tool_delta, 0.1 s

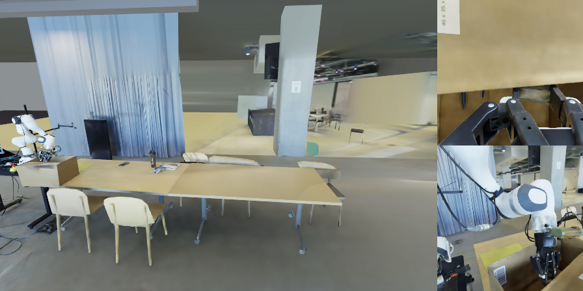R -2156 898 2391, -23 90 -37, -97 -26 -3, 37. Camera 1130, 0 27 96, 100 0 0

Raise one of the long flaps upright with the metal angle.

R516528461500498498463
